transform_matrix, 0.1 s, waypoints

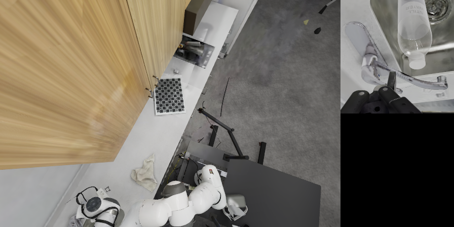R 663 455 216, 18 51 -84, -94 34 0, 71. Camera 317 -65 1337, 10 -28 -96, -94 -35 0
matrix: -0.287 -0.941 0.180 0.663 -0.791 0.339 0.509 0.455 -0.539 0.004 -0.842 0.216; gripper: 0.071

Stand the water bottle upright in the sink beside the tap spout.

done
